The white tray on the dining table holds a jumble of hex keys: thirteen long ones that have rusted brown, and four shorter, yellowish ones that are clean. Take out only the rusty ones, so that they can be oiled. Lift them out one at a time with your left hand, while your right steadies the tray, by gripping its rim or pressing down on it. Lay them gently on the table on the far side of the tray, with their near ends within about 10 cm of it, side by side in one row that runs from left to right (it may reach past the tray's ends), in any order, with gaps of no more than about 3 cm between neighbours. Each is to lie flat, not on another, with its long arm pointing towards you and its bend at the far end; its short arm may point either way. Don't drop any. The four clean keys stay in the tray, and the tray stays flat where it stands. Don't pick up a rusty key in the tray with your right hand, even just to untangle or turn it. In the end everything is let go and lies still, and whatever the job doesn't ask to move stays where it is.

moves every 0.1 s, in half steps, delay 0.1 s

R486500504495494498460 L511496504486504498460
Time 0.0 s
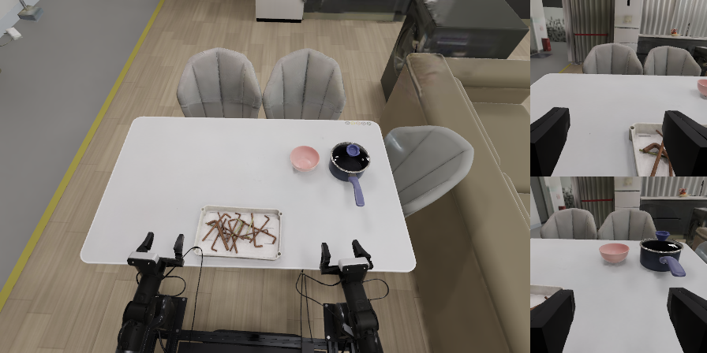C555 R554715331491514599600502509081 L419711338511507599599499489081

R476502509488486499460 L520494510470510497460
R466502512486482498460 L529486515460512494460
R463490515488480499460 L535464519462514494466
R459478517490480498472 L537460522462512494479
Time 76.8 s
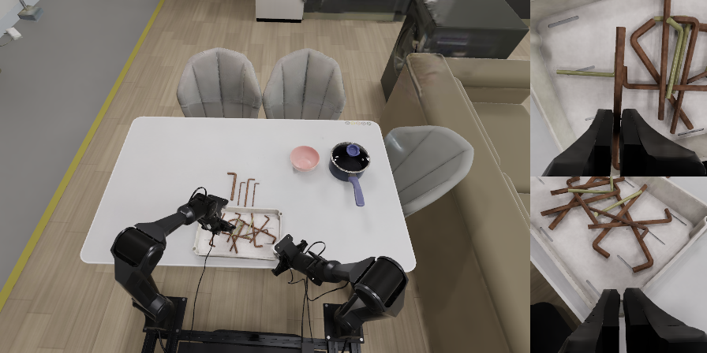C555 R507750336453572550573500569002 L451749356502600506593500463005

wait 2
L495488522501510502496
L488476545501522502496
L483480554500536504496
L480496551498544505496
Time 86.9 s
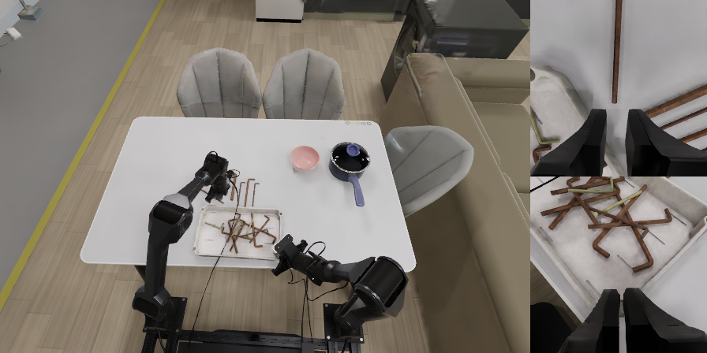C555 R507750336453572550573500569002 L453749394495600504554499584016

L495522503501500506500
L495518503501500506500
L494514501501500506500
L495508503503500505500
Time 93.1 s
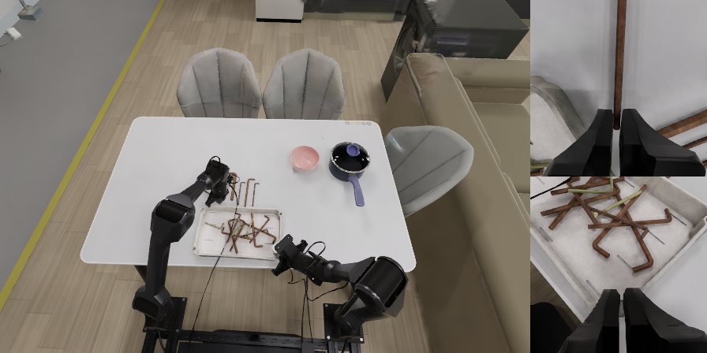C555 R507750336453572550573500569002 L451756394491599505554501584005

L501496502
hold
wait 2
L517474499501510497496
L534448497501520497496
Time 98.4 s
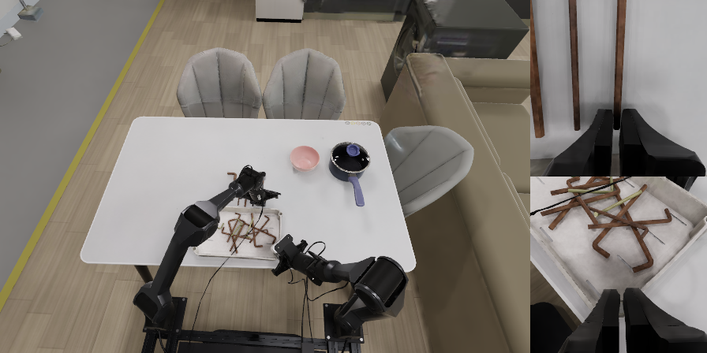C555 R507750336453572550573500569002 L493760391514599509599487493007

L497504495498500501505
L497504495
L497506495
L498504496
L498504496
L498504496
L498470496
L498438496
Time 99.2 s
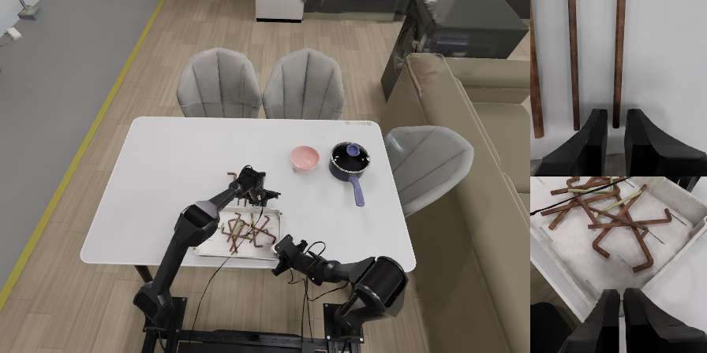C555 R507750336453572550573500569002 L493760391514599509599487493014

L483412477501502502506
L472390464504506500506
L462410452511510499500
L453442442511512504500
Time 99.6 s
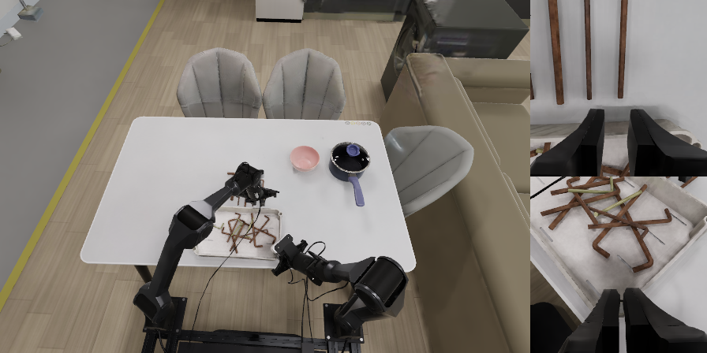C555 R507750336453572550573500569002 L490749386513599507599488492019

L451472443511512506500
L450484446514514507500
L451488448516514506500
L453492451513514505500
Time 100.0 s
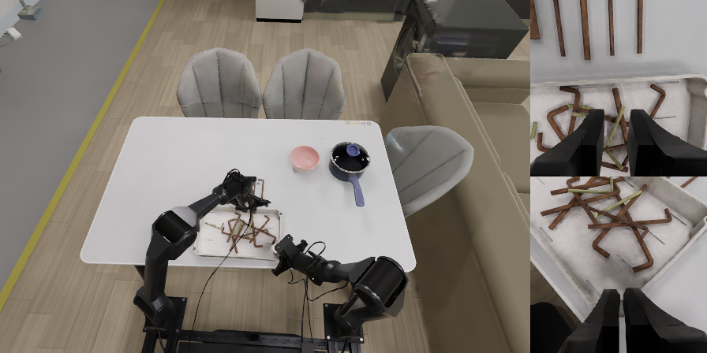C555 R507750336453572550573500569002 L482744374511599510598491485019

L453494451513514505500
L451496448514514507500
L452498450512514507500
L452504450512514507500
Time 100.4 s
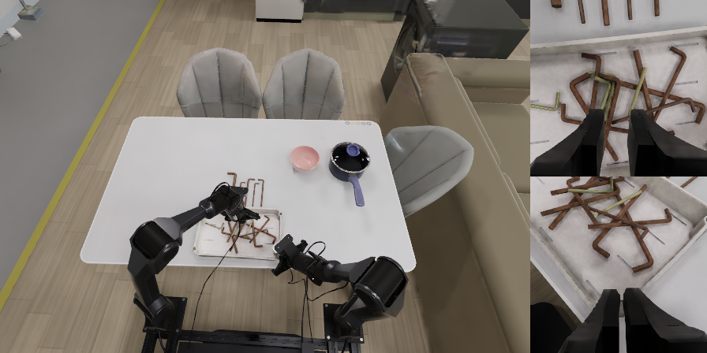C555 R507750336453572550573500569002 L473742363510598515597494477019

L453510451512514507500
L458512458511514508500
L469524471508510507500
L477532484507506506500
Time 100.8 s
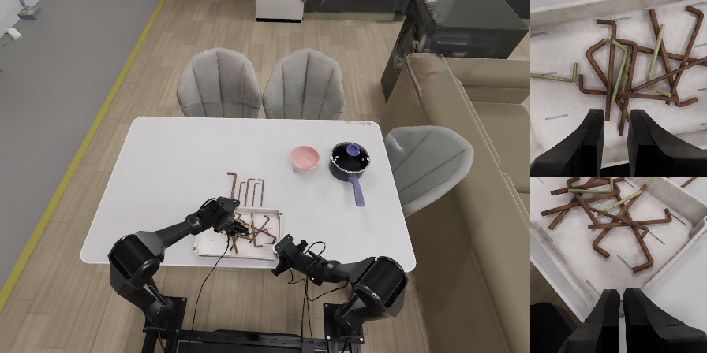C555 R507750336453572550573500569002 L465742352508598519595498470019

L484536490504504505500
L489534494504504503500
L494526501
L499526507
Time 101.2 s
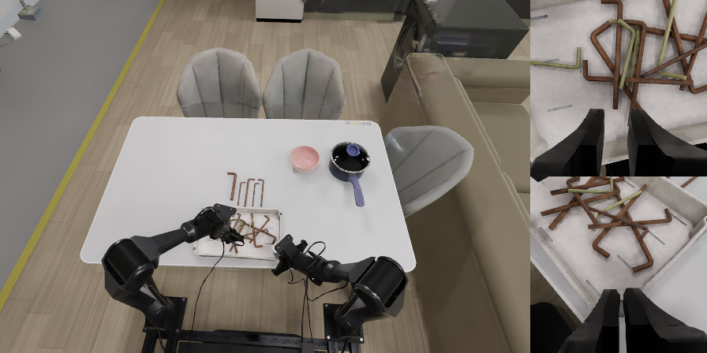C555 R507750336453572550573500569002 L462746349508598520595499468019

L501526511
L501528511
L500532509
L500536509
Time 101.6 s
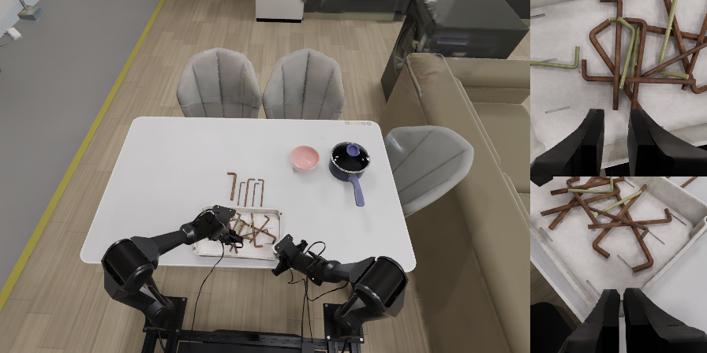C555 R507750336453572550573500569002 L462747349509597522595498468019

L500534509499500507500
L499528507499500507500
L499524507498500505500
L499522507
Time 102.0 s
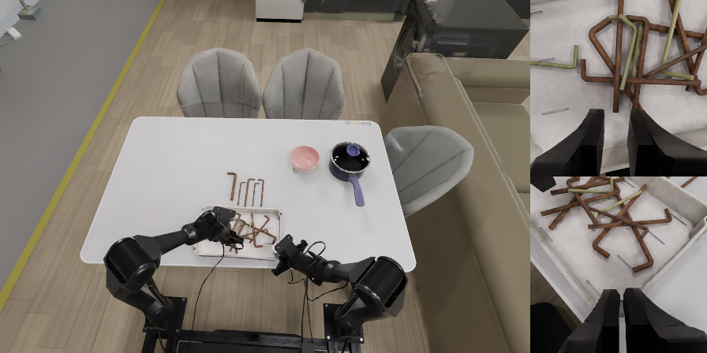C555 R507750336453572550573500569002 L462749349509597522595499468019

L499522507
L499520507
L499516507
L500506509
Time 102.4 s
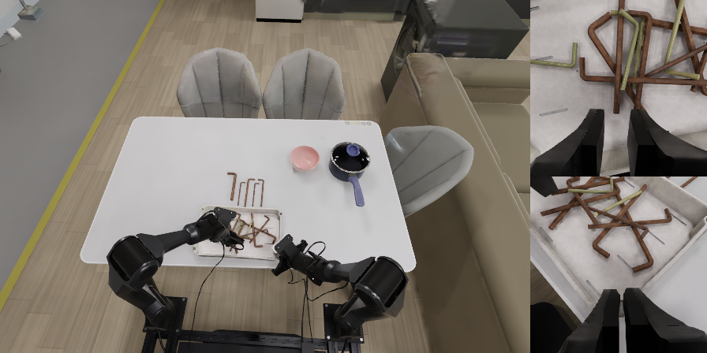C555 R507750336453572550573500569002 L461751349507598521595500468019

L502500508
L503498505
L502498504
hold
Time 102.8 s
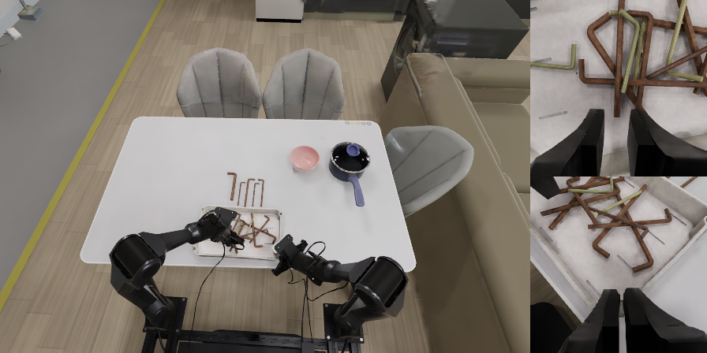C555 R507750336453572550573500569002 L462752349507598521594500467019

hold
L502506504
L503514505
L501518506
L501518506
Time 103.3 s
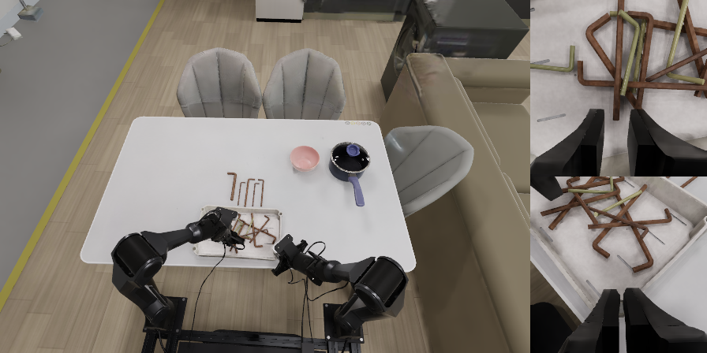C555 R507750336453572550573500569002 L462753350507598521594500467019

L501516506
L499514503
L498512501
L498510501
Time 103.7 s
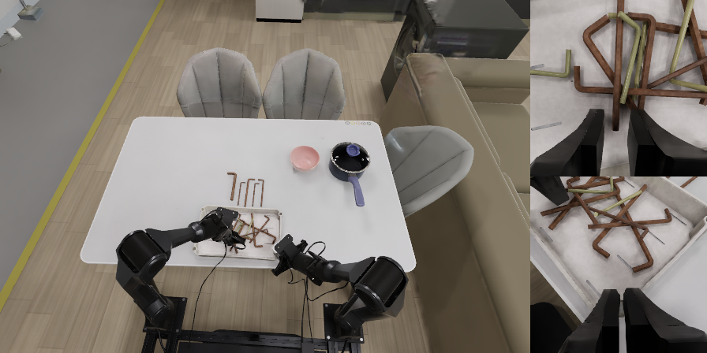C555 R507750336453572550573500569002 L462755351507597521594500467019

L497508499
L496506497
L496502497
L496502497
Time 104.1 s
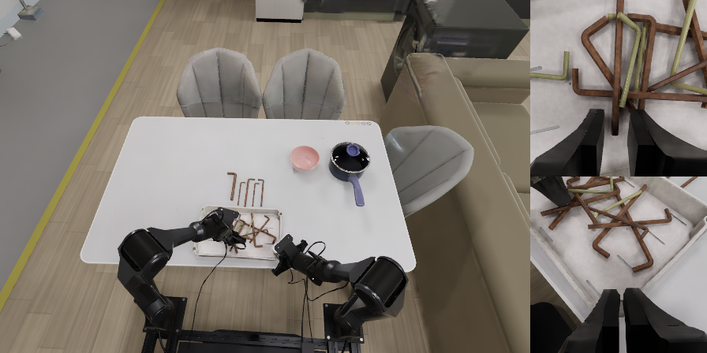C555 R507750336453572550573500569002 L463756351507597521595500467019

L496502497
L496502495
L496502497
L496502497
L498502496
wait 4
L500500500502500499481
L500498500502500499481
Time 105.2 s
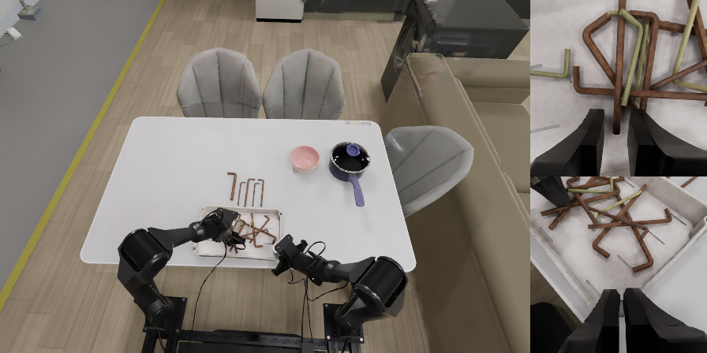C555 R507750336453572550573500569002 L462757351507598521595500468013

L500498500500500500494
L500498500500500500495
L500498500500500500495
L500498500500500500495
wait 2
L490498502
L481498507
L477486508
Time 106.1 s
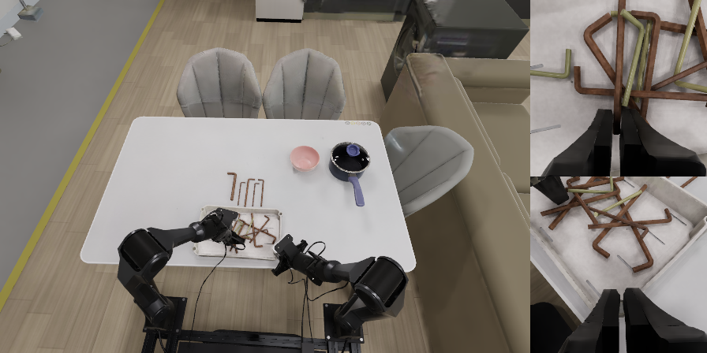C555 R507750336453572550573500569002 L462757351507597521595501468006

L479476508
L488466503
L496462500
L500458500
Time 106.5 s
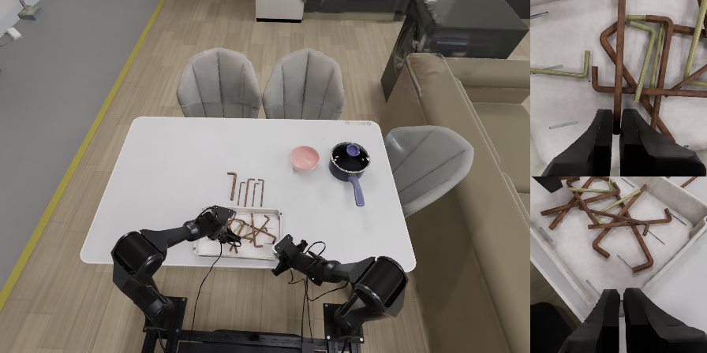C555 R507750336453572550573500569002 L458753352506598521595501467006

L504456503
L504456505
L504456505
L504468505
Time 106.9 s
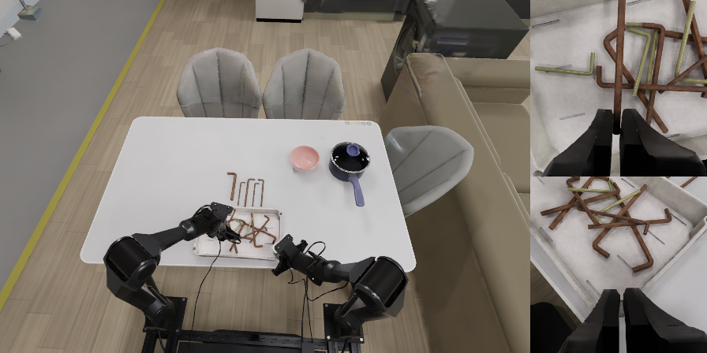C555 R507750336453572550573500569002 L458747352506598521595501467006

L504482503
L504492503
L504494505
L504494505
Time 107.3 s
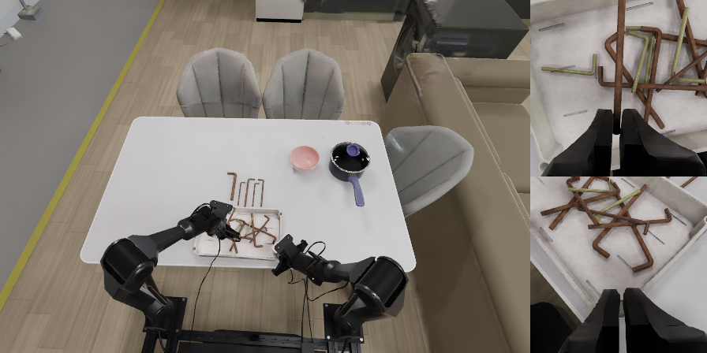C555 R507750336453572550573500569002 L458745352506598521595501467006

L504494505
L504494503
L504496503
hold
hold
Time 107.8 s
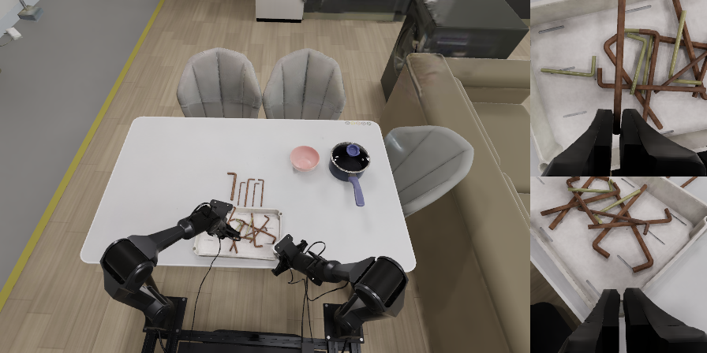C555 R507750336453572550573500569002 L459744352507597521595500467006

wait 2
L523500520
L544500541502498499495
L546502542
L550508545501492502495
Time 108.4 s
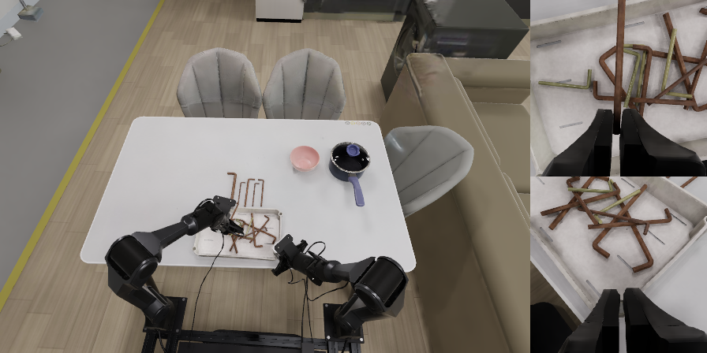C555 R507750336453572550573500569002 L462743357508597522595500468006

L553508548501490502495
L561506555504488503495
L543504540504492503495
L543502540505490502495
